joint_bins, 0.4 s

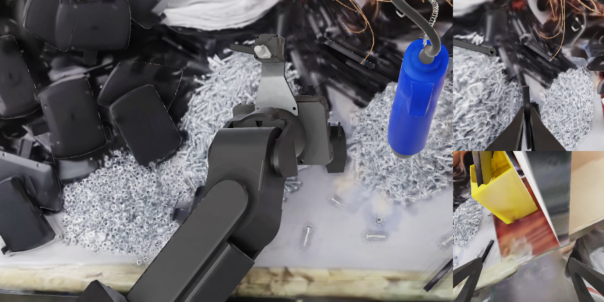R joints -8 -7 -10 -114 -8 -17 70, 441 -238 65, 77 0 -63, -33 -86 -39, 99. L joints 57 -10 -53 60 65 33 -53, 649 39 67, 52 -31 -80, -8 -95 32, 7. Camera 306 11 1139, 27 11 -96, 3 -99 -10

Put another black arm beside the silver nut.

128 128 128 128 128 128 128 253 122 100 116 164 128 90 112 0
